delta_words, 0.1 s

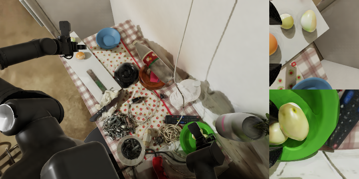R 407 1030 -10, 37 91 20, 80 -42 43, 53. L -360 966 542, -3 88 47, 100 1 4, 78. Camera 1063, 0 96 27, 100 0 0

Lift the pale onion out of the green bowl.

R right 1 down 3 near 1 tipaway 0 close 42 L up 4 near 1 tipaway 0 open 1
